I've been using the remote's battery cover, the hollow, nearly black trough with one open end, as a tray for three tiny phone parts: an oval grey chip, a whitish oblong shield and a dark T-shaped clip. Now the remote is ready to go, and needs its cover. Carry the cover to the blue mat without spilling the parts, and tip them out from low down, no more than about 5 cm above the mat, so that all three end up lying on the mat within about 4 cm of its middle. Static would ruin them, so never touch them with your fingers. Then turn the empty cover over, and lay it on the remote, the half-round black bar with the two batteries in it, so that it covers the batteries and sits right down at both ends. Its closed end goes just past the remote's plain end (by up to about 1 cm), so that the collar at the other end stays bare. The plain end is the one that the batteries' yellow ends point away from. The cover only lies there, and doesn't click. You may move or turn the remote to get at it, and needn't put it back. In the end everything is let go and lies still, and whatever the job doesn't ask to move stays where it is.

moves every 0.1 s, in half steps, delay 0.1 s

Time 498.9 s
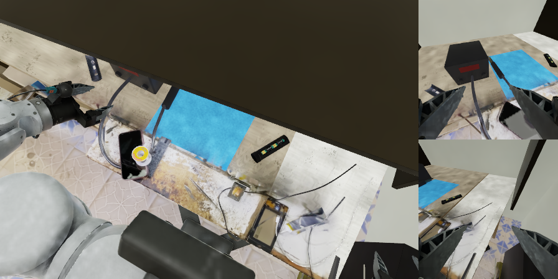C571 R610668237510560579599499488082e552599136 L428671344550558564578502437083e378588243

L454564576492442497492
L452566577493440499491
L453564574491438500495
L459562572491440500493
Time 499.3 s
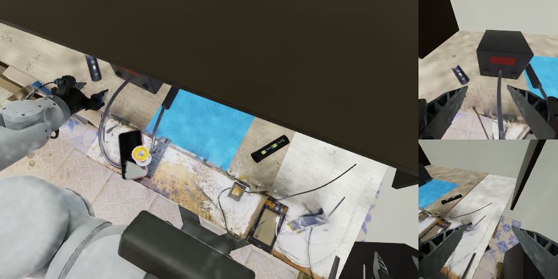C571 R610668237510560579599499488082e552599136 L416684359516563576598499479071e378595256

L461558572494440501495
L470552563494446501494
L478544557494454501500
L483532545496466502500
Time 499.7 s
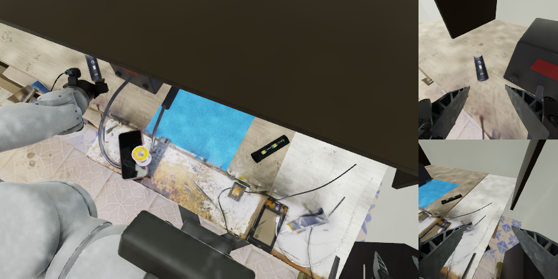C571 R610668237510560579599499488082e552599136 L407696372483567572597498525064e384596281

L488524538498476505500
L492520524497486504500
L498514517497494504500
L495508507
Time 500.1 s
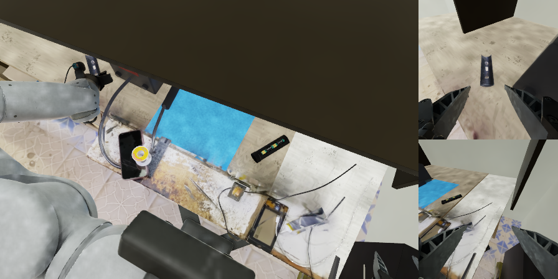C571 R610668237510560579599499488082e552599136 L406700377475568569594499535064e392592295

L501502506
hold
hold
hold
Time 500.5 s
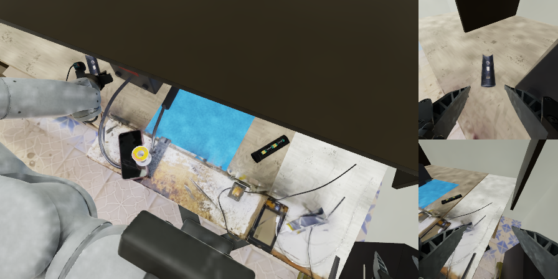C571 R610668237510560579599499488082e552599136 L406700377474568569594500535064e394592298

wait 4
L497506508500500500495
L495512516500500500495
L489526531501500502493
L486540541
L486538537
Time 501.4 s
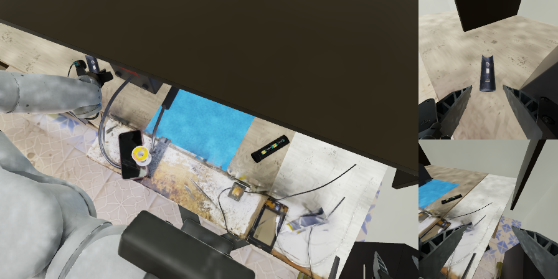C571 R610668237510560579599499488082e552599136 L404705383474567569593499536056e399593303

L488530529
L490522519
L493516513
L496510505498500501472
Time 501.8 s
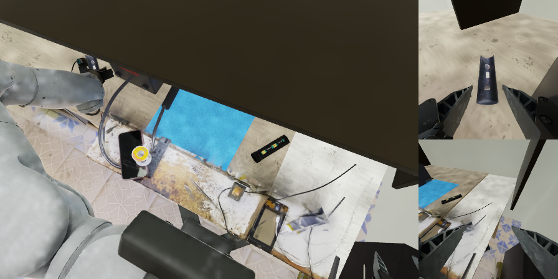C571 R610668237510560579599499488082e552599136 L402709388474567570593500536056e404596308

L500504500498500501472
L502502499500500500484
L500502500500500500492
L500500500500500500492
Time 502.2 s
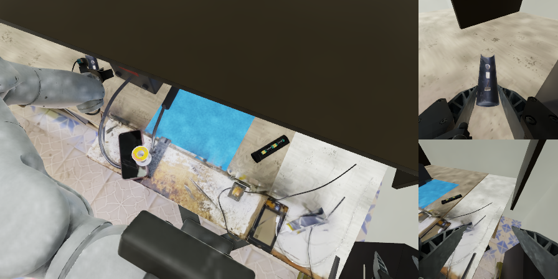C571 R610668237510560579599499488082e552599136 L402710388474567569593500536036e405597308

L501500497498500501492
hold
hold
hold
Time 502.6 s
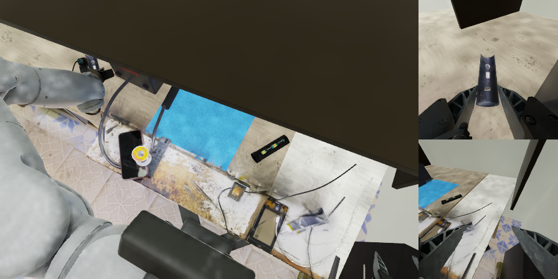C571 R610668237510560579599499488082e552599136 L402710388473567569593500536036e404596307

hold
L493494488
L489486474
L482470448
L482458431
L490454424
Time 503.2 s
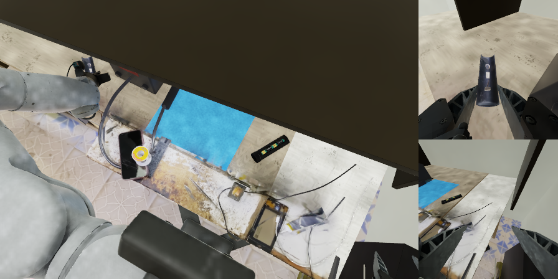C571 R610668237510560579599499488082e552599136 L399704379473567569594502534036e395595298

L499454426502496495490
L522446418502498495490
L536438409502500495490
L557436411503524492490
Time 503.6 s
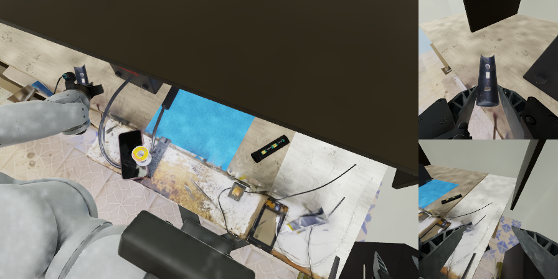C571 R610668237510560579599499488082e552599136 L403694362474567569595502533036e381597272

L564444412500548496490
L568456419496558497490
L576462433497560499490
L588472449497562499490
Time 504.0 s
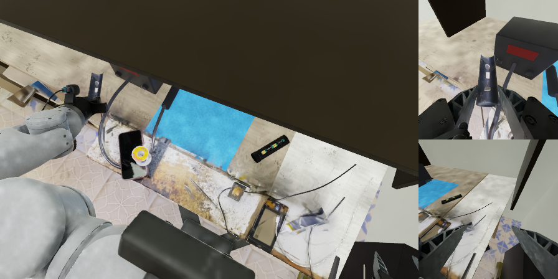C571 R610668237510560579599499488082e552599136 L420684347506568573600500492036e377595251

L600480459496564500490
L611490471496564502490
L621498481498566501490
L629508488498552501490
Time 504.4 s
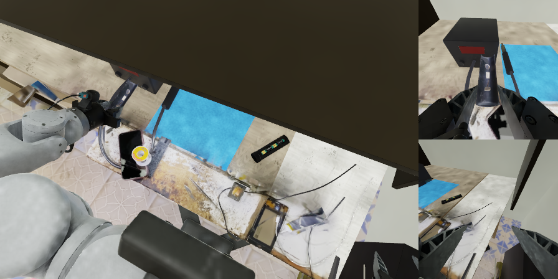C571 R610668237510560579599499488082e552599136 L446682340541570559583499444036e378591257

L628516494499536503490
L637528494498522501490
L637534494497510499490
L634544493496506500490
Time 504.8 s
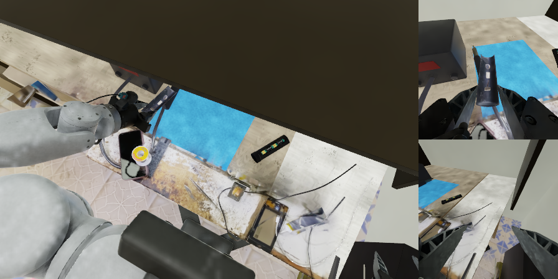C571 R610668237510560579599499488082e552599136 L468687340546571554576499435036e383594277

L627554497
L609558501
L592560499
L564548501498502501490
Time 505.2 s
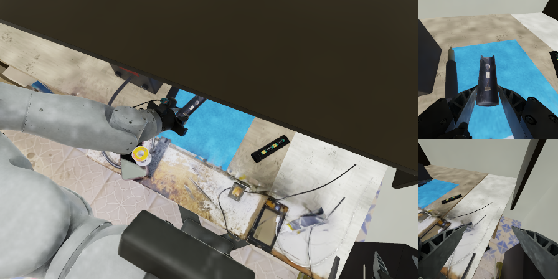C571 R610668237510560579599499488082e552599136 L489698340547572552576498435036e399597303

L544534502
L520516503
L507504501
hold
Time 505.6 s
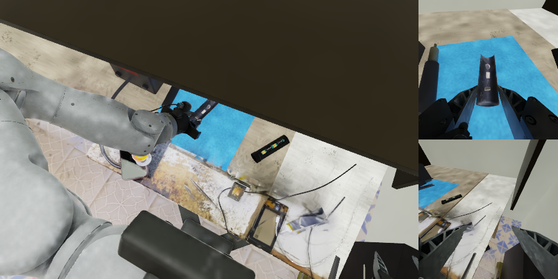C571 R610668237510560579599499488082e552599136 L495702340547572551575498434036e408599310

hold
L503500505489500510490
L504500507478500518490
L513480516475500522490
L513470516474500523490
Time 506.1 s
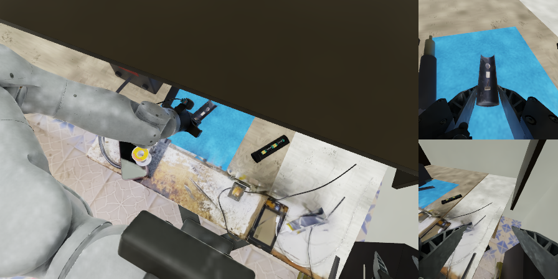C571 R610668237510560579599499488082e552599136 L494703339537584540576498435036e408597311

L469462467474500523490
L420462413476500524490
L427474416482500516490
L458484450487500509490
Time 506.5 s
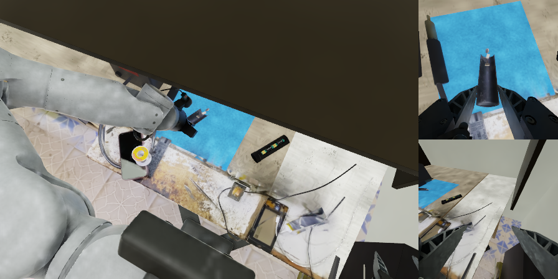C571 R610668237510560579599499488082e552599136 L483697328523594524575499434036e405593308

L481484481495498503490
L494482492
L499488498
L501496502
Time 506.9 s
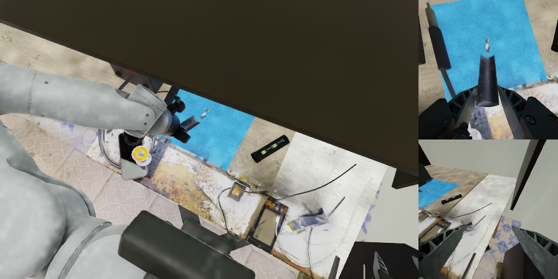C571 R610668237510560579599499488082e552599136 L481694325521595522576498435036e401592305

hold
hold
R488504511498496496500 L504492498499500498490
R475506522497490490500 L507486496496498497490
R448514543494474480500 L519476488489492488490
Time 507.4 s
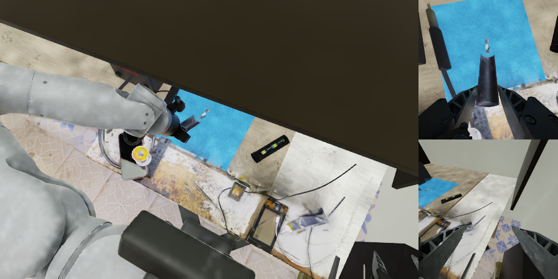C571 R607669239510561579600493493082e554599137 L482692324523595520577495436036e399592303

R430518557491464471500 L528470485483486480490
R411522572495452469495 L538470478474476468490
R401524579498444470495 L545474474465470460490
R399526583501442472494 L548482470462466457490
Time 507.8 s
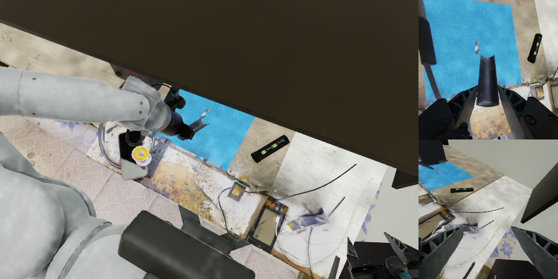C571 R593674251500563577594473521078e562598140 L490687318540591507581468450036e396592301

R396522586506440477500 L551486469462466459490
R397522583512440480495 L556492461462466457490
R401524582518438482500 L557496459462466457490
R408526575521442484495 L553504454462470461490
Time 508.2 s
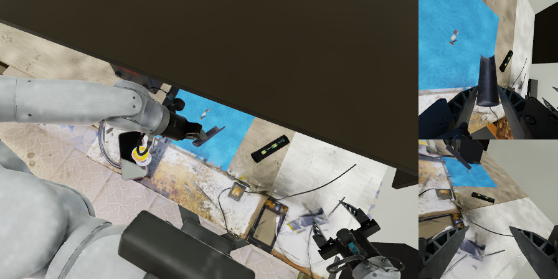C571 R574678267478558578572456553072e581598153 L503684311568573497572433484036e395594299

R415524570524444485500 L556506452463472463490
R425522560527450486500 L553508454464474467490
R434522551526454489500 L547508455468478469490
R433526544530452489495 L549508456468478469490
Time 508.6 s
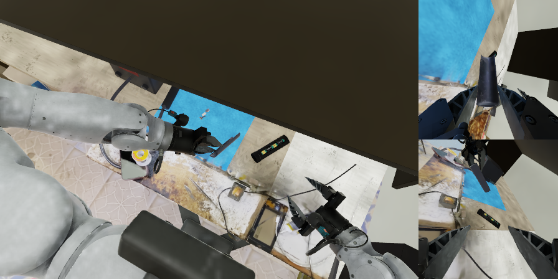C571 R560680281457544579549437561069e600595180 L514683303586552497551416515036e400599303

R429530542536450488495 L553508454466476466490
R432530538538454487495 L554504452469478467490
R438528537537462489500 L552504452471480470490
R454522529527474495500 L545502461478486480490
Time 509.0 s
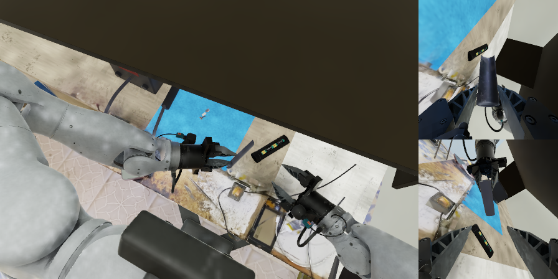C571 R548684290437526573524417550063e605597207 L525682296596529504525412541036e408609308

R466518520516484496500 L537502467487492489490
R481510510508492498500 L520498483495496496490e505526493
R491504505 L507500492e494514489
hold
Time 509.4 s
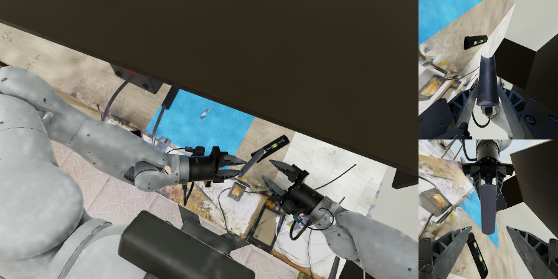C571 R544686293432522570519413546063e604602216 L530682292597525506520414547036e412615308

hold
hold
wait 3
R491504509500500500494
R481508519500500500494
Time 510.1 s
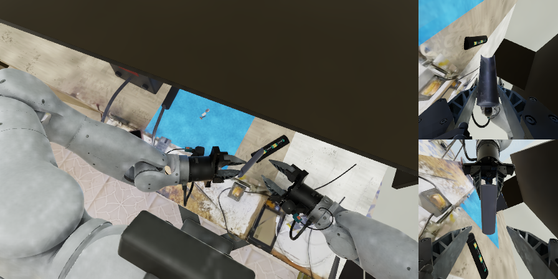C571 R543686293432522570519413546061e604603218 L530682292597525506519414547036e412615308

R468512533503498501492
R460516539503498501494
R465514532500498500495
R474510518
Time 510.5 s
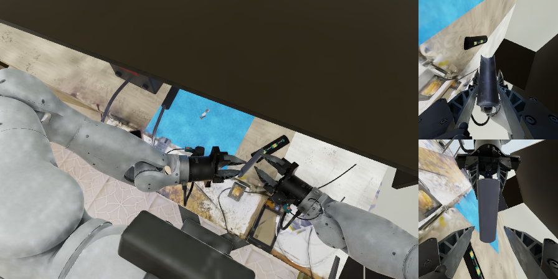C571 R536688300432521570519413545052e602606223 L530682292597525506519414547036e412615308

R489504508500500500475
R496502502500500500476
R500502500500500500486
R500500500500500500492
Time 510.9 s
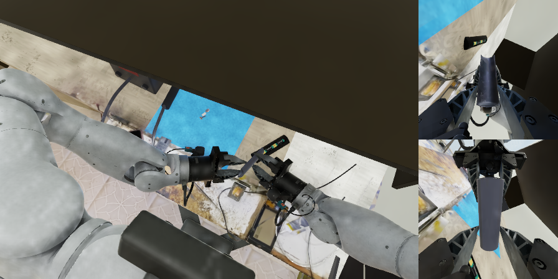C571 R535689301432521570519413545036e601607225 L530682292597525506519414546036e412615308

R500500500500500500492
R500500500500500500492
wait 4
L500500500500500500523
L500500500500500500523
L500500500500500500516
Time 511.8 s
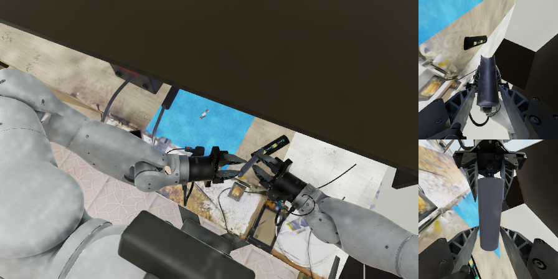C571 R535689301432521570519413545036e601607225 L530682292597525506519414546056e412615308

hold
hold
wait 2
R505500497498504501490 L484496499
R511500494496508500490 L470494500
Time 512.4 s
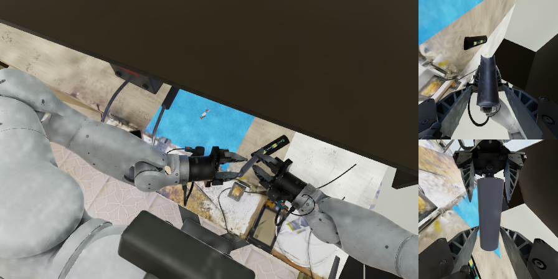C571 R536689301432521570520413545036e601607224 L529682291597525506520414546058e410614307

R518504491485524506490 L454490502
R522506491477538512490 L445486502
R519506485473546517490 L447488503
R515506485469552519490 L454490504e457480470
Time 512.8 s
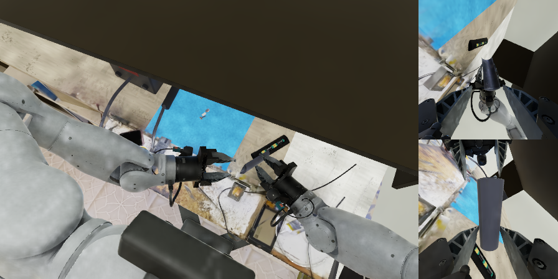C571 R540690300449528582537421550036e603607218 L519680291597525505520414547058e403610304

R510506485470554520490 L462492504e465482471
R509506486471554522490 L463494506
R509506486472554524490 L466494504
R505506488472552524490 L468494503
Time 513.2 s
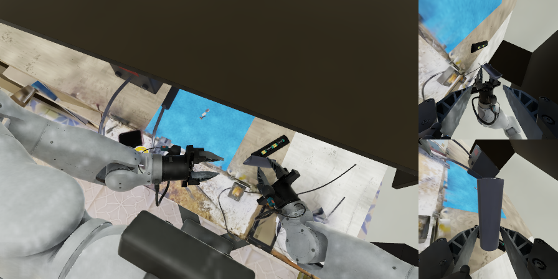C571 R544692298480541589567439543036e603609213 L512679291597525506520414546058e397606299

R504506491473552526490 L468494503
R503506494475552525490 L469494505
R502506495475550525490 L469494505
R498506496474548527490 L469494505
